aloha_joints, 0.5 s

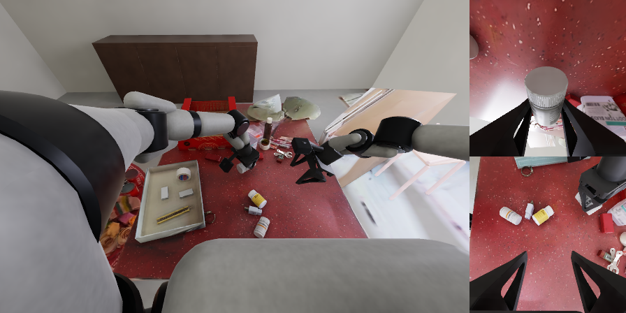R joints -54 80 -67 -126 23 13 -47, 394 -140 159, 3 55 -83, 100 3 6, 66. L joints -63 13 -77 -67 -119 -51 11, 523 0 56, 13 -24 -96, 81 59 -4, 40. Torso joints 560. Base. Camera 65 59 575, 69 0 -72, 0 -100 0
[-1.093, 0.225, -1.344, -1.161, -2.068, -0.883, 0.187, 0.45, -0.934, 1.395, -1.176, -2.192, 0.402, 0.222, -0.815, 0.73, 0.560, 0.000, 0.000, 0.000]

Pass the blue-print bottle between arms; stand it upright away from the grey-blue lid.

[-1.125, 0.367, -1.228, -1.217, -1.296, -0.974, -0.204, 0.00, -0.860, 1.570, -1.279, -2.343, 0.734, -0.033, -0.458, 0.75, 0.560, 0.000, 0.000, -0.001]
